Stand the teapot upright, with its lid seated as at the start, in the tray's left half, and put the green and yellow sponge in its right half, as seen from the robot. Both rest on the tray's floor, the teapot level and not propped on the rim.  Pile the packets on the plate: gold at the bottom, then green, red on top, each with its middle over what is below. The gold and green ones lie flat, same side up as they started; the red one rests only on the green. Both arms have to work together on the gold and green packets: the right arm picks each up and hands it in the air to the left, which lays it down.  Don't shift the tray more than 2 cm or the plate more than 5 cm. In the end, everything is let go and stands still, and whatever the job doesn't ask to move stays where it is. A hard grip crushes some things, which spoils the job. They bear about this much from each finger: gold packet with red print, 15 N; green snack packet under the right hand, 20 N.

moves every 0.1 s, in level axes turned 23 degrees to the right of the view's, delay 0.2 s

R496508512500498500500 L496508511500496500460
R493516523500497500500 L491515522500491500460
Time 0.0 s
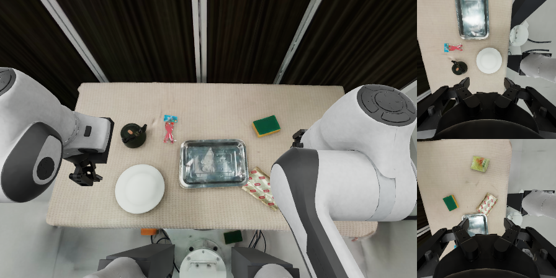C582 R565705281501600501535500406085e607620171 L449704239501600499536498407085e489620129

R488529539499494500500 L485527537500485500460
R485540550498492499500 L481538548498481500473
R483547559496491499500 L478545556497478499487
R482550563496490498500 L477547561496477498500
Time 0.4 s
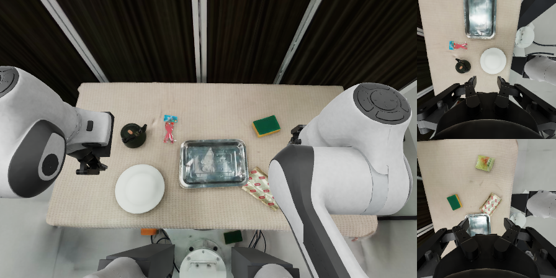C582 R563708287500600504537504407085e605618176 L446706244500600503544503410047e488618133

R481550565495490498500 L477549564496477497500
R481549566496490498500 L478549564497477497500
R480548565497490498500 L482553555498476497500
R480547565497490498500 L486558545498476498500
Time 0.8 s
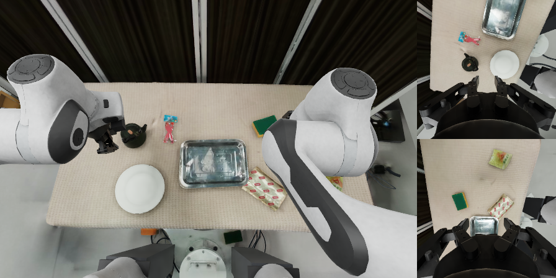C582 R558720303499600503545503411085e598612197 L439718259498600502562503422040e482612154

R481547564498490498500 L492554529498480498500
R481547564498490499500 L496548516499484498500
R481549563498490499500 L498531508499489499500
R481551562498490499500 L499516504499493499500
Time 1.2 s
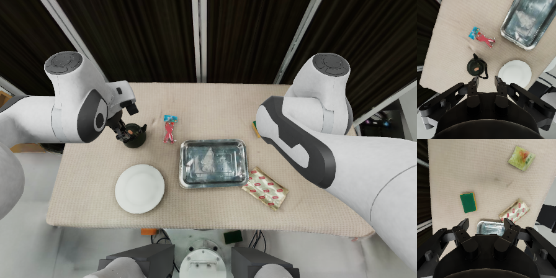C582 R553731318500600502552502415085e590612219 L435731270499600501576502435040e474612172

R484557552498490500500 L500506503500496500500
R487563542498490500500 L500502503
R492559526498492500500 L500502503
R496553515498493501500 L501502502
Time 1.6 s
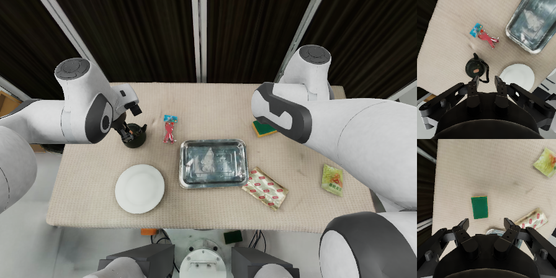C582 R548746336501600501561501421085e581620240 L435739272500600500581500442040e471613178

R498534508499496501500 L500502501
R499517505 L500502501
R499505504 L500502501
R499500504 L500502501
